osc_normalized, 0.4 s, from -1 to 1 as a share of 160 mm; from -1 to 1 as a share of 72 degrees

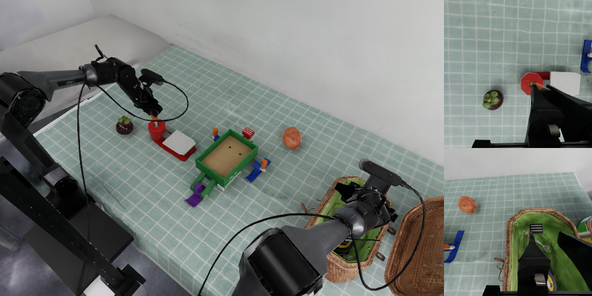R 443 -397 151, 65 0 -76, -1 -100 -1, 48. L 355 292 125, 32 0 -95, 2 -100 0, 20. Camera -67 -331 826, 49 38 -79, 61 -79 -1

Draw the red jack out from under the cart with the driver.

[0.014, 0.060, 0.048, -0.028, 0.005, 0.055, 0.02, -0.001, -0.004, 0.000, -0.004, -0.003, 0.005, 0.24]
